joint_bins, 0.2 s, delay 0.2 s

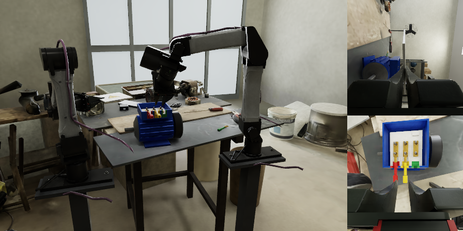R joints 76 92 83 -60 44 71, 177 4 208, 74 8 -67, -1 -99 -12, 24. L joints 13 98 30 66 64 -90, 352 221 188, 64 -77 -1, 2 1 100, 4. Camera -779 217 484, 91 -26 -32, -27 -96 0

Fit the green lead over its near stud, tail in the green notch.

115 117 118 125 128 130 70 128 128 128 128 128 128 0
